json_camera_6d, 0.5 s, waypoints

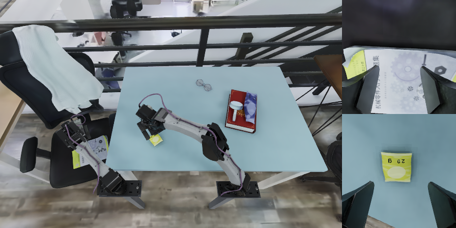R -89 100 992, -23 17 96, 82 -49 28, 86. L -638 181 1320, -18 7 98, 93 -31 20, 66. Camera 974, -1 -55 -84
{"right": {"position": [-0.089, 0.100, 0.992], "rotation": [-0.520, -0.853, 0.032, 0.823, -0.491, 0.285], "gripper": 0.086}, "left": {"position": [-0.638, 0.181, 1.320], "rotation": [-0.315, -0.949, 0.005, 0.931, -0.308, 0.196], "gripper": 0.066}}

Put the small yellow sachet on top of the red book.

{"right": {"position": [-0.093, 0.127, 1.028], "rotation": [-0.495, -0.869, -0.011, 0.827, -0.476, 0.300], "gripper": 0.087}, "left": {"position": [-0.641, 0.179, 1.364], "rotation": [-0.337, -0.941, 0.027, 0.925, -0.326, 0.193], "gripper": 0.065}}
